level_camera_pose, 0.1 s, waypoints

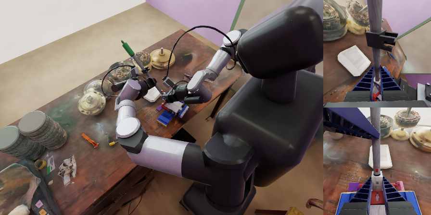R 17 824 605, -63 65 43, 57 1 82, 28. L -46 747 643, 34 54 77, 79 -61 8, 18. Camera 910, 0 85 53, 100 0 0
R504706401437565543557501582028 L488687411534554577579439508018

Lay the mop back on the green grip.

R504706401438565543558500582000 L490688410534554577579439507000
